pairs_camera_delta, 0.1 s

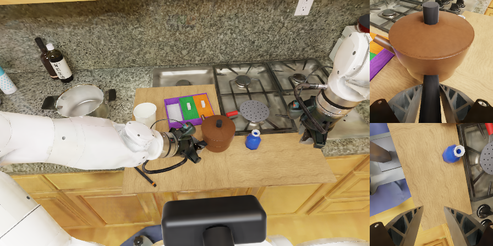R 335 40 627, 1 52 86, 21 -84 50, 31. L 53 78 769, 64 10 76, 57 61 -55, 21. Camera 722, -3 -65 -76

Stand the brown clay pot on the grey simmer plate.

R: position x=+0 y=+0 z=+0 rotation rx=+0.1 ry=+0.0 rz=+0.0 grip=-1 | L: position x=+27 y=-29 z=+5 rotation rx=+0.5 ry=+0.6 rz=+0.0 grip=-21
